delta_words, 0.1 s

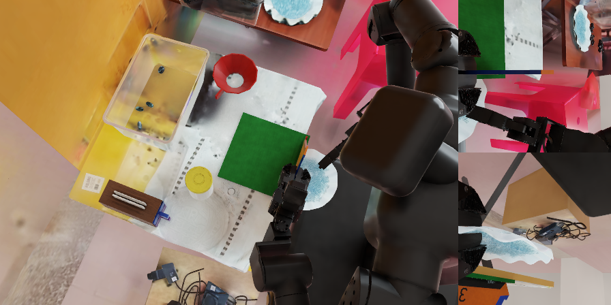R 286 1358 398, -71 38 -59, -26 -92 -28, 8. L 184 1224 343, 30 49 82, 94 2 -35, 4. Camera 1317, 0 95 31, 100 0 0

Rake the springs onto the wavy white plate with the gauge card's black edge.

R right 0 tipaway 0 close 8 L right 6 down 2 near 3 tipnear 1 tipright 1 close 4
